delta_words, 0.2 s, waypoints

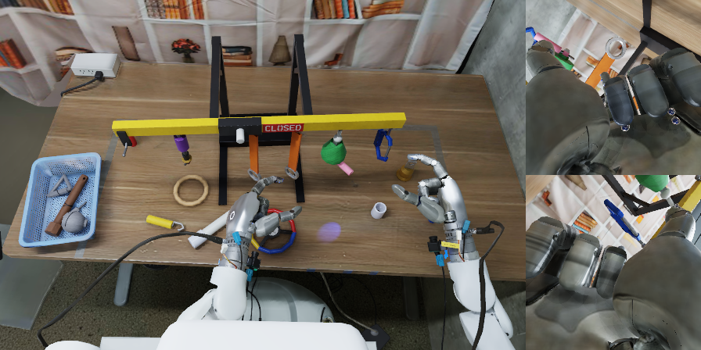R 316 747 426, -85 9 52, -51 11 -85, 71, tips -64 -119 238, -63 -203 236, -27 -142 137, -6 -144 132, 16 -145 128. L 60 820 404, 84 36 41, -47 7 88, 74, tips -58 127 228, -58 215 228, -21 153 128, -1 156 123, 20 157 118. Camera 1015, 0 87 50, 100 0 0

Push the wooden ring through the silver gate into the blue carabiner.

R right 10 down 1 away 2 tipnear 2 ccw 3 open 3t500499500i500500500 L left 31 down 15 away 3 cw 2 tipleft 4 open 3t500500500m500500500l500500500
